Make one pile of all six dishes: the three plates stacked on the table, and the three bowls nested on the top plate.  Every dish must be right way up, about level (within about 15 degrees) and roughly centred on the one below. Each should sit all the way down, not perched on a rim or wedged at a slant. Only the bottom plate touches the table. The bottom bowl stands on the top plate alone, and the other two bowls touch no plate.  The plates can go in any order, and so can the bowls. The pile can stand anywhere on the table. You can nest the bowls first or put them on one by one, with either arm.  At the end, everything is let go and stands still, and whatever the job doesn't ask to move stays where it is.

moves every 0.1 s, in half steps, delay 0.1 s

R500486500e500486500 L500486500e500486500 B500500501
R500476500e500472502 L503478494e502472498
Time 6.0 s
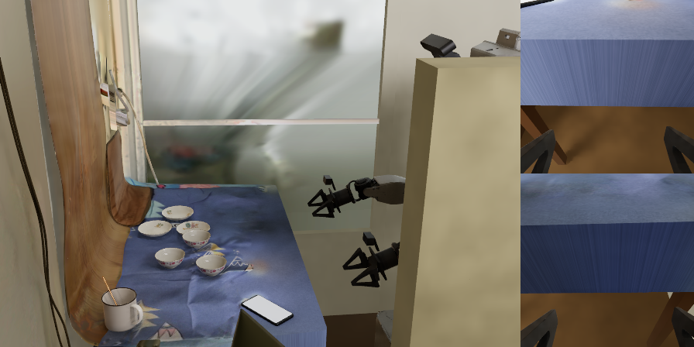C520 R548728773407535489489502599090e707717784 L566728648408537489488500599089e723716672 E500536

R500464500e500460504 L503466494e502460496
R500460500e500456502 L502460496e500454498
R500458500e500454502 L502460496e500454498
R500456500e500454502 L502460496e502454498
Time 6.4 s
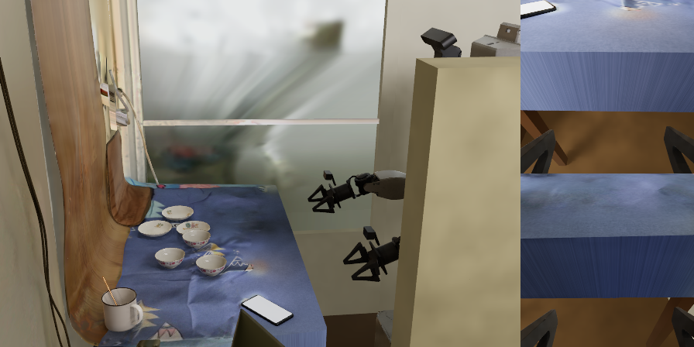C520 R548723773407535489489502599090e707712784 L566722648408537489488500599089e723711672 E500536

R500456500e500454502 L502458498e500454498
R500456502e500454500 L502460498e500454498
R500456502e500454500 L502458496e500454498
R500456500e500454500 L502458496e500454498
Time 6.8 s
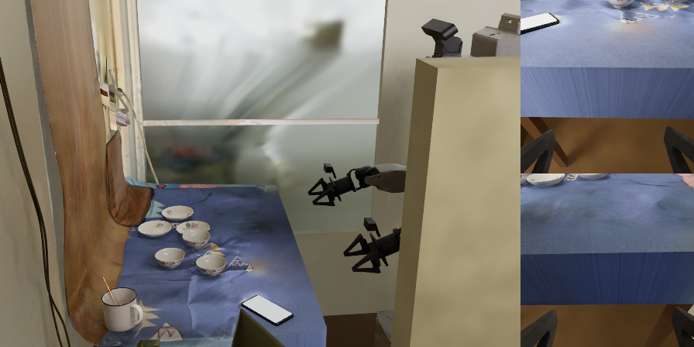C520 R548716773407535489489502599090e707705784 L566715648408537489488500599089e723704672 E500536

R500456500e500454502 L502458496e500454498
R500456500e500454502 L502458496e500454498
R500456500e500454502 L502458496e500454498
R500456500e500454500 L500456498e500454500
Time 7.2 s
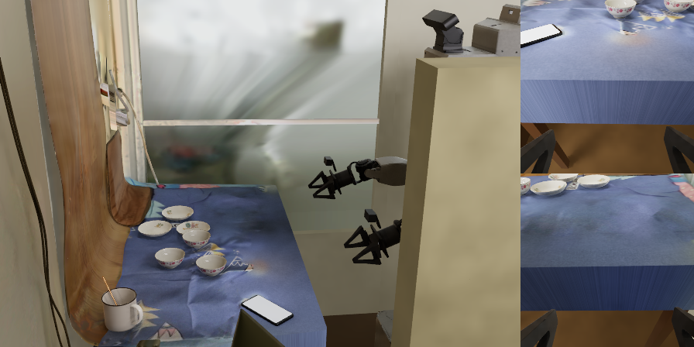C520 R548709773407535489489502599090e707698784 L566708648408537489488500599089e723697672 E500536

R500456500e500454500 L500456498e500454500
R500454500e500454500 L500456500e500454500
R500454500e500454502 L500456500e500454500
R500456500e500454500 L500456500e500454500
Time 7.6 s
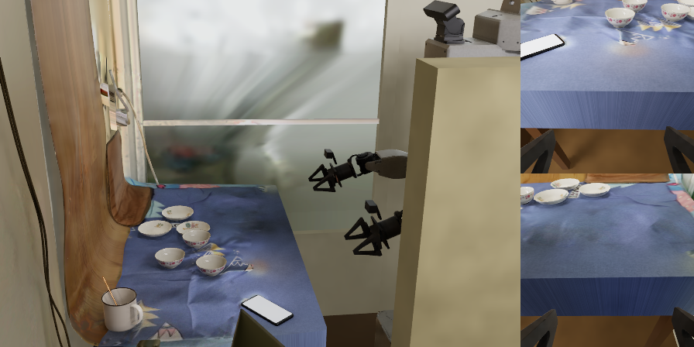C520 R548702773407535489489502599090e707691784 L566701648408537489488500599089e723690672 E500536

R500454500e500454500 L500458498e500454500
R500454500e500454500 L500458498e500454500
R500454500e500454500 L500456500e500454500
R500454500e500454500 L502456500e500454498
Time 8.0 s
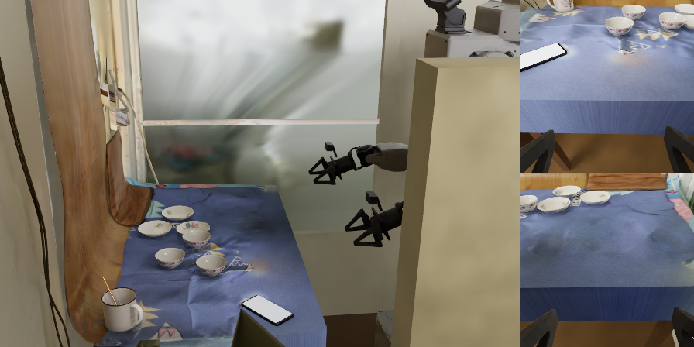C520 R548695773407535489489502599090e707684784 L566694648408537489488500599089e723683672 E500536

R500456500e500454500 L502456500e502454498
R500454500e500454502 L500458500e500454500
R500454500e500454502 L500456498e500454500
R500454500e500454500 L500456498e500454500
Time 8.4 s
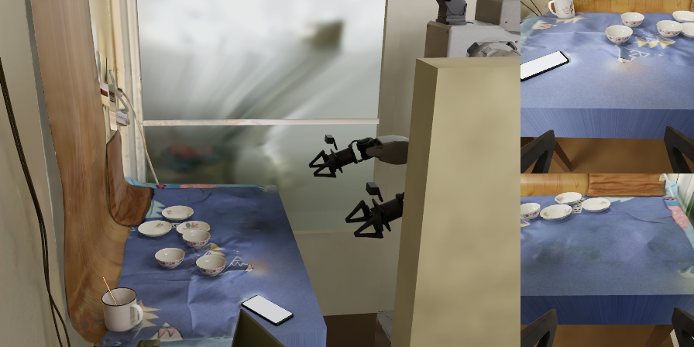C520 R548688773407535489489502599090e707677784 L566687648408537489488500599089e723676672 E500536

R500456500e500454500 L500456500e500454500
R500454500e500454500 L500458500e500454500
R500454500e500454500 L500458500e500454500
R500454500e500454500 L500456498e500454500
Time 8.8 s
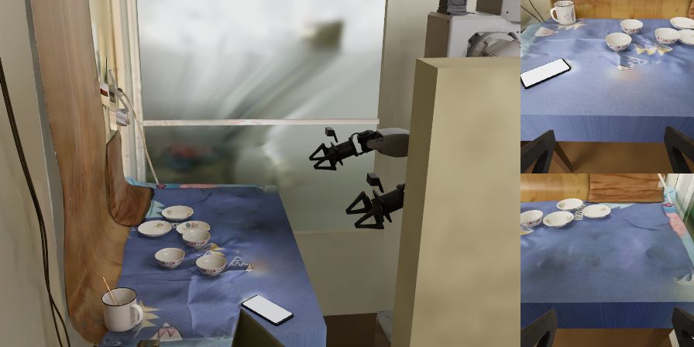C520 R548681773407535489489502599090e707670784 L566680648408537489488500599089e723669672 E500536

R500468500e500468500 L502470498e500468500
R500482500e500482500 L502484500e500482500
R500494500e500492500 L500496500e500492500
Re500496502 Le500496498
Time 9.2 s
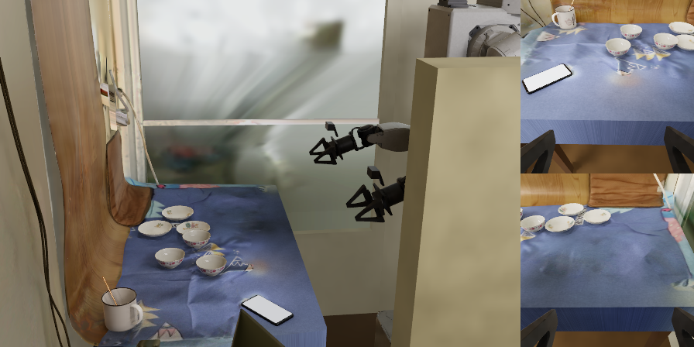C520 R548676773407535489489502599090e707666784 L566676648408537489488500599089e723664672 E500536

Re500496502 Le500498498
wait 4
B505498500
B510497500
B514495500
B518494500
B519493500
